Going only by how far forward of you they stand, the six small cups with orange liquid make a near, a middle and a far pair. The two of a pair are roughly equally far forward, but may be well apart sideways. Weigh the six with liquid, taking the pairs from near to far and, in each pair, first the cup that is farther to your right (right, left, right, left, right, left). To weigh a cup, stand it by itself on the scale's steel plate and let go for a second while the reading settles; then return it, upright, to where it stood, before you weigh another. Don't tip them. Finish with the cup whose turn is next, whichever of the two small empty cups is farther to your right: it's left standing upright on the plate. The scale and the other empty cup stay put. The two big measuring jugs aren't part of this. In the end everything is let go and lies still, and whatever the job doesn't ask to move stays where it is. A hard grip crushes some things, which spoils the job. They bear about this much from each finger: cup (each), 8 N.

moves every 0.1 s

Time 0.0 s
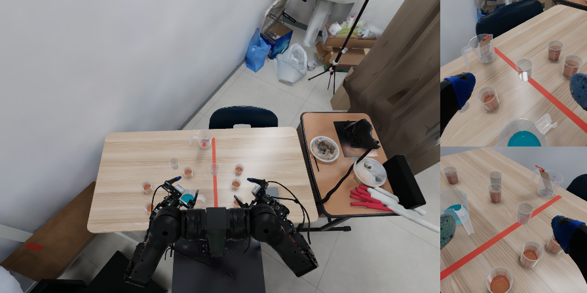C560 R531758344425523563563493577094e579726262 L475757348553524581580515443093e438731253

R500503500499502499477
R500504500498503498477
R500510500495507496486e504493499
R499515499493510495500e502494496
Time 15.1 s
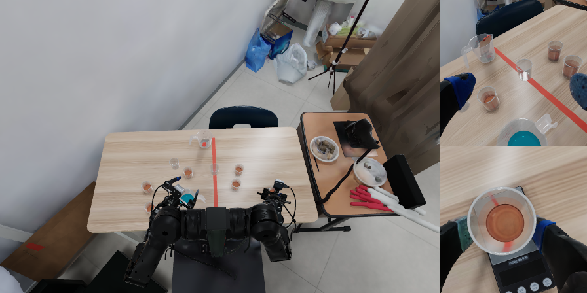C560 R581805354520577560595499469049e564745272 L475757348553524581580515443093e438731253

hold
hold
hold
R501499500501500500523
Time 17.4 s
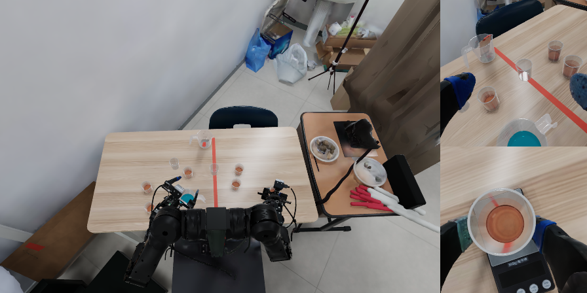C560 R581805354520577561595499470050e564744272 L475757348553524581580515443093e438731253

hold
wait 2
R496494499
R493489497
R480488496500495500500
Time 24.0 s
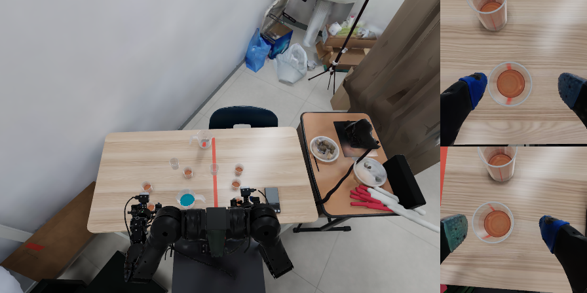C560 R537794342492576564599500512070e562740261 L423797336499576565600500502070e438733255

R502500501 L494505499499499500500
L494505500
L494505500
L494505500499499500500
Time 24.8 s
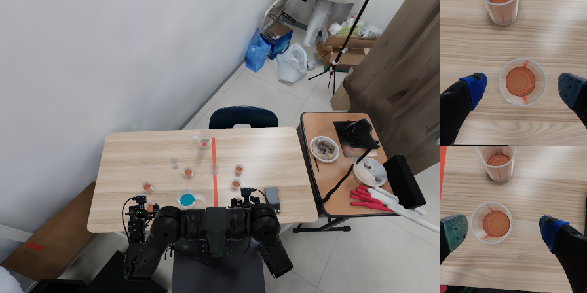C560 R537794342493576564599500512070e562740261 L419800335497577564600500504070e437734257

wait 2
L501510500
L501520499
L502523498
L501520498
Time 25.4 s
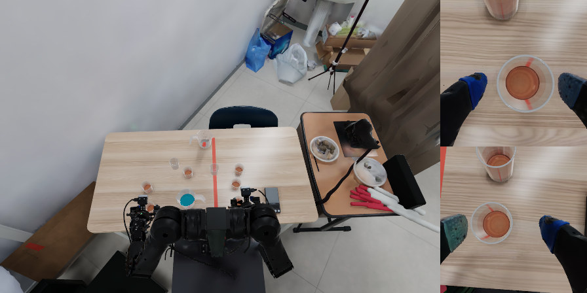C560 R537794342493576564599500512070e562740261 L419806335497577564600501504070e437736259

L502515498500500499488
L501511498500500499488
L502506499500500499482
L502503500500500500488
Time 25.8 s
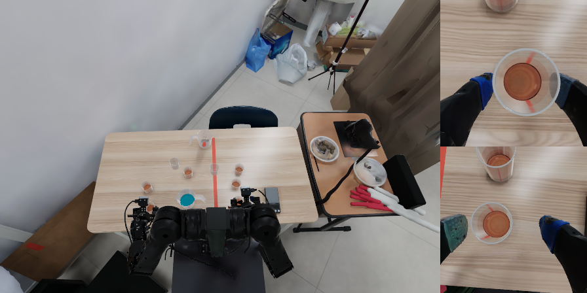C560 R537794342493576564599500512070e562740261 L419810335497577564600500504051e438738261

L502501500500500500494
L501501499
L501501499
hold
L504496501
L506490504
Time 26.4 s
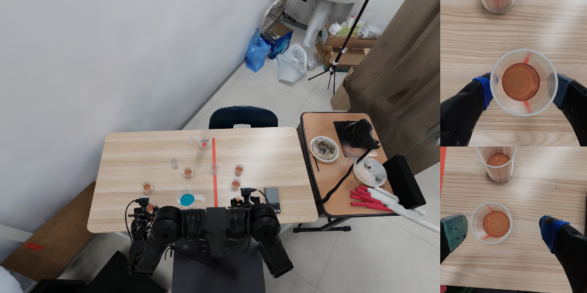C560 R537794342493576564599500512070e562740261 L421809335498577564600500503049e438738261

L514484513500502500500
L520481521501503500500
L520482523502503499500
L522485525502503499500
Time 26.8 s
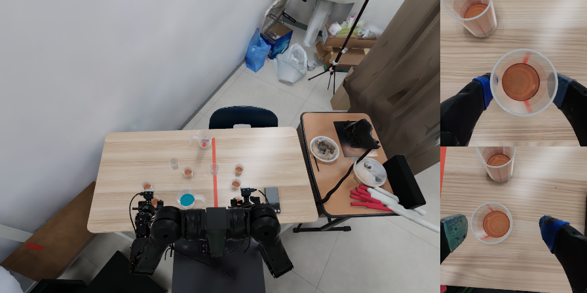C560 R537794342493576564599500512070e562740261 L427803342500577563600500500049e438739262

L524488525501504500500
L528486528502505499500
L518489519501503500500
L518490519501503500500
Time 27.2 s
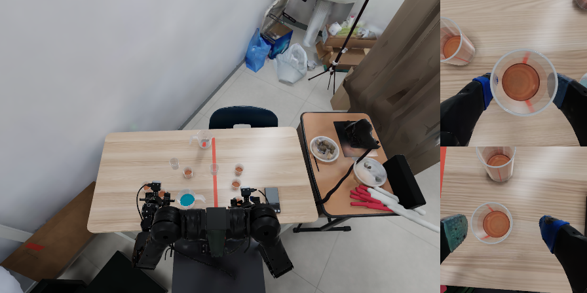C560 R537794342493576564599500512070e562740261 L435800351503577563600500495049e439742266

L522491522500503500500
L529488527502504499500
L520490519502503500500
L521494515501504500500
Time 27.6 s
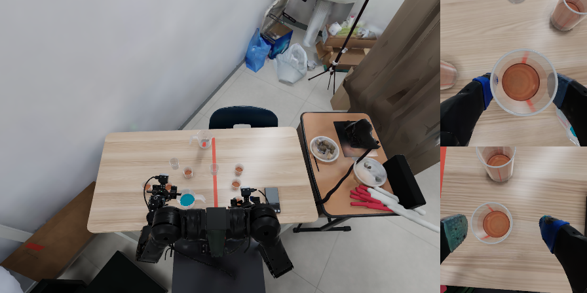C560 R537794342493576564599500512070e562740261 L444797359506577564600500490049e441745272

L527495516500505500500
L534494520501505499500
L523495514501503500500
L524499510501504500500
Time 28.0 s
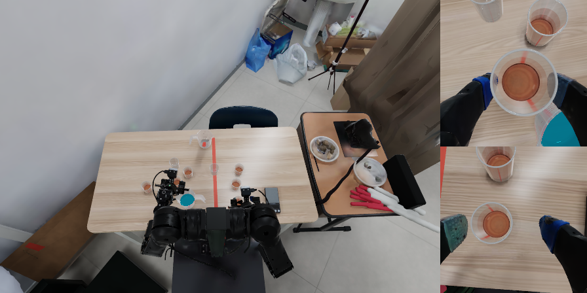C560 R537794342493576564599500512070e562740261 L454795365510576564599500484049e443748278

L529502508500505500500
L538503509500506499500
L525502506500503500500
L525504503500503500500
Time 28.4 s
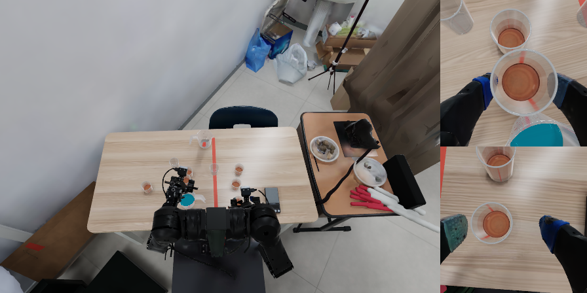C560 R537794342493576564599500512070e562740261 L466796368514576563598500478049e448750281

L530506502500504500500
L539507501500506499500
L525505501500504500500
L524506501500503500500
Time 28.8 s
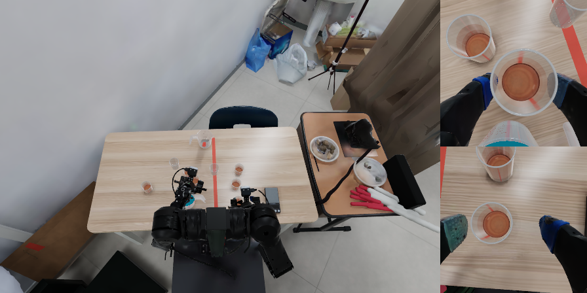C560 R537794342493576564599500512070e562740261 L477799368518577561596500472049e452752284

L529508501500504500500
L539509499500505499500
L525506499500503500500
L523507500500503499500
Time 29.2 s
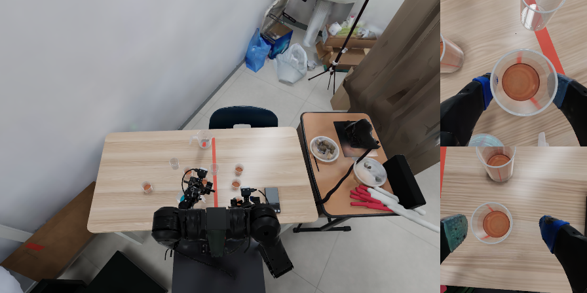C560 R537794342493576564599500512070e562740261 L489802368521577560594500467049e458753287

L523508502501503500500
L526508501500504500500
L521507500500503500500e502500511
L514505501e498500511
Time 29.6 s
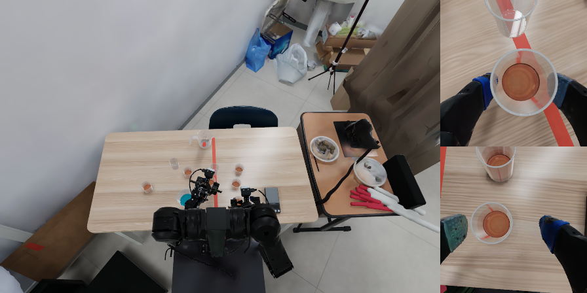C560 R537794342493576564599500512070e562740261 L498805369524577560593499463049e461753290

L510506500500502500500
L505508500
L505508500
L506506500
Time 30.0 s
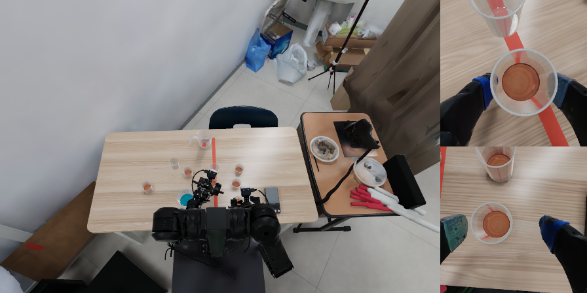C560 R537794342493576564599500512070e562740261 L501808368525577559592499462049e461753292

L506505501500501500500
L505505501e496499508
L505505501e495499509
L501503501
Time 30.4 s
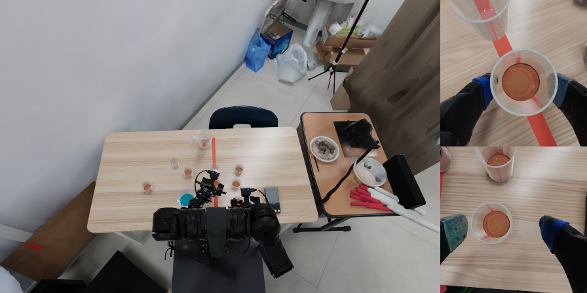C560 R537794342493576564599500512070e562740261 L504809369526577559592499461049e461753294

L497502500
L497502500
L497501500
L497502500
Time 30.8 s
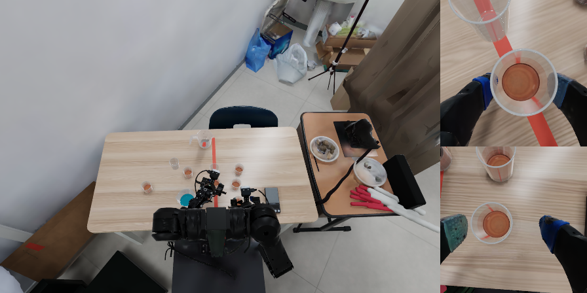C560 R537794342493576564599500512070e562740261 L504810369526576559592499461049e461753294

L497501500
L497501500
L498501499
hold
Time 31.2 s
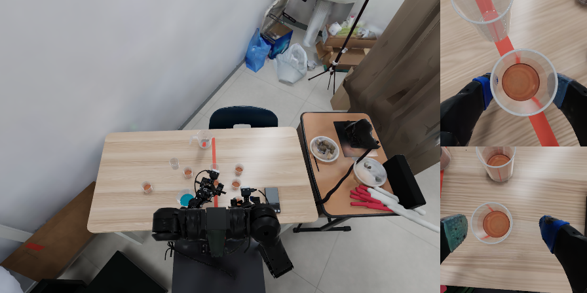C560 R537794342493576564599500512070e562740261 L503810369526576559592499461049e461753295

hold
hold
L500500500500500500521
L500500500500500500521
L500493498500501500512
